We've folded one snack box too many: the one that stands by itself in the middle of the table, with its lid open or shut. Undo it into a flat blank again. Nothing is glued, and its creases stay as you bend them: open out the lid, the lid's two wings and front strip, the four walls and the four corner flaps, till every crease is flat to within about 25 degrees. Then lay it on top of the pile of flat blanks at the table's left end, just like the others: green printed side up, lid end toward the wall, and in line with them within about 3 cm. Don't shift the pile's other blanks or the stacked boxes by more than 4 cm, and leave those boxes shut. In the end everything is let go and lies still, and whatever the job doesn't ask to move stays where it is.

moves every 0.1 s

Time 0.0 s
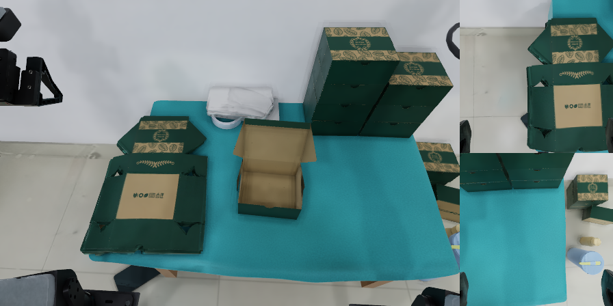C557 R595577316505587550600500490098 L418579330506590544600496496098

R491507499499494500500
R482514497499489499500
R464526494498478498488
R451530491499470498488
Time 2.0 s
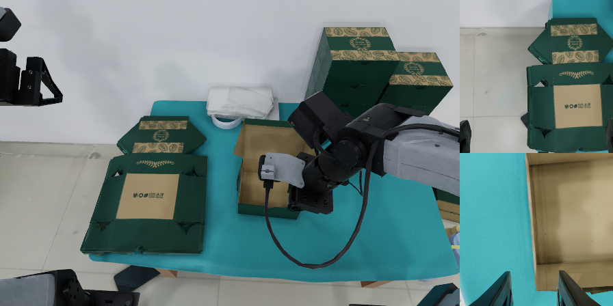C557 R527632307469595503518502598035 L418579330506590544600496496098

R492497499501495503500
R492497500501496503500
R492497500501496503500
R493497499501497503500
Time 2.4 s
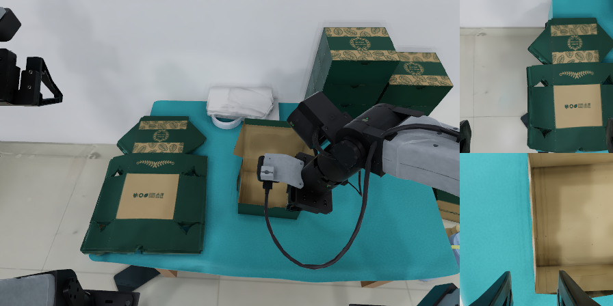C557 R526632308468595503516502599035 L418579330506590544600496496098

R494497499500497503500
R496498499
R497498500
R498498501
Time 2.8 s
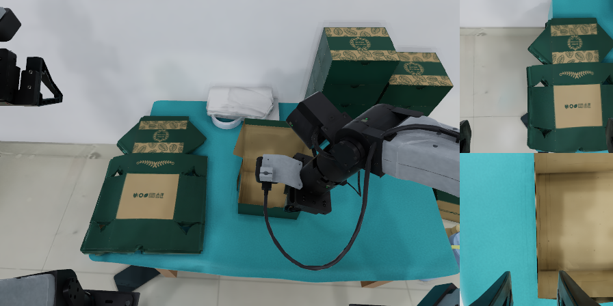C557 R525632307466594502514503599035 L418579330506590544600496496098

R499499501
R499499502
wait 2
R497513501500500495500
R494528501499500489500
R497534501499500487493
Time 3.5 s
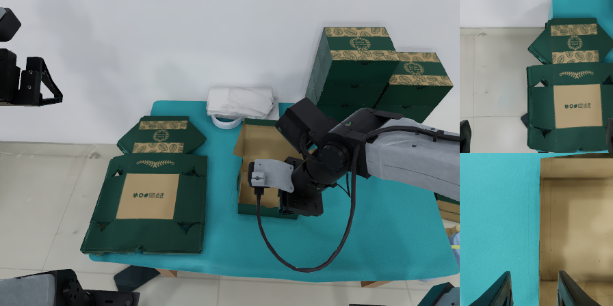C557 R522636307469595500510504599033 L418579330506590544600496496098

R503532503500502487493
R506523504501504490494
R508520502501504491500
R508514501501504493500
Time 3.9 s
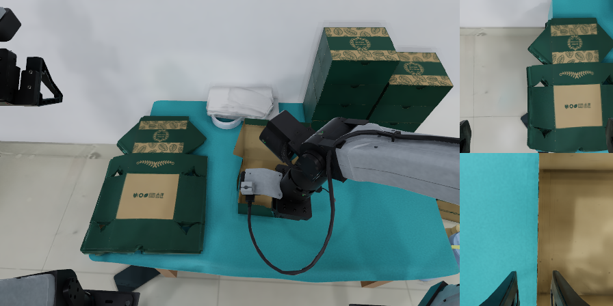C557 R521643308476597500510503599026 L418579330506590544600496496098

R509510500501503494500
R509507499500503495500
R509507498500503496500
R508507498500503496500
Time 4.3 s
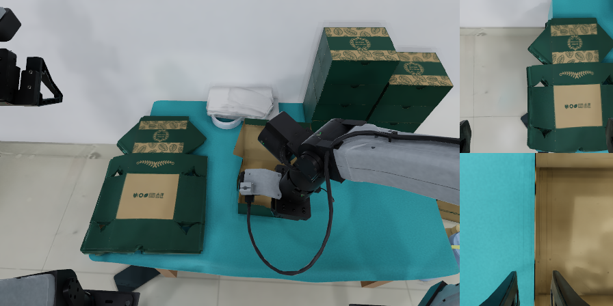C557 R521643308477597501511502599026 L418579330506590544600496496098

R508507498499503496500
R508507497499502496500
R506506497499501497500
R505504498
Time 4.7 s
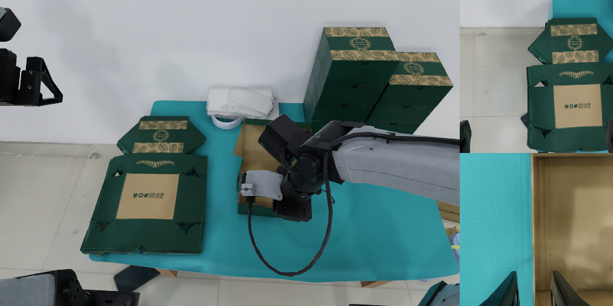C557 R523645308480598501513502599026 L418579330506590544600496496098

R502502498
R501500499
hold
hold
R500500499500500500474
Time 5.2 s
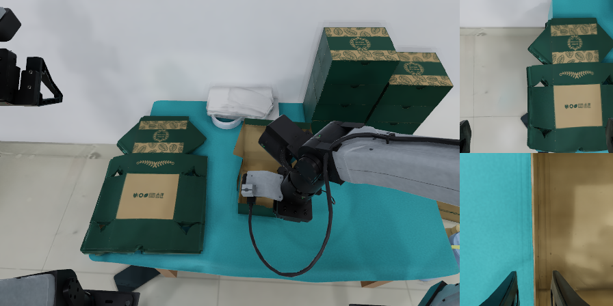C557 R523645308481598501513501599017 L418579330506590544600496496098

R500500499500500500474
R500500499500500500493
hold
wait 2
R499499498504504499499
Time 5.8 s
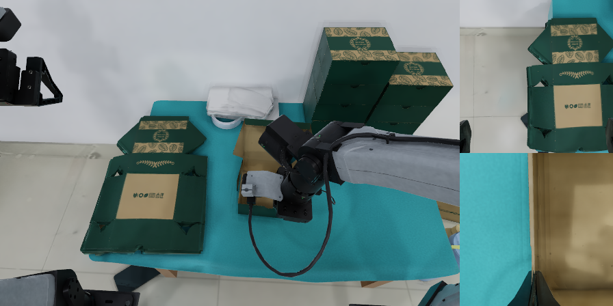C557 R523645308481598501513501599002 L418579330506590544600496496098

R498497497508507499499
R496497497509516498499
R496498499508523498499
R494498503509530497499
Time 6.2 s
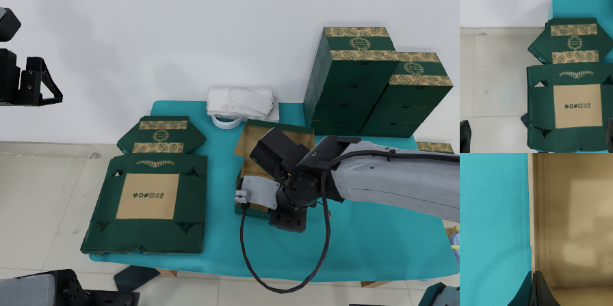C557 R521645305484598510525494597002 L418579330506590544600496496098

R493498505510535497499
R493498508510539496499
R492498511511542496499
R490498514511543495499
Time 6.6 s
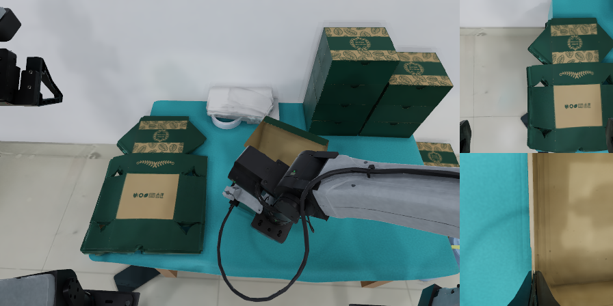C557 R517645303495598521554485583002 L418579330506590544600496496098

R489498514511543494499
R489498515511543494499
R489499516512543494499
R489499517511542494499
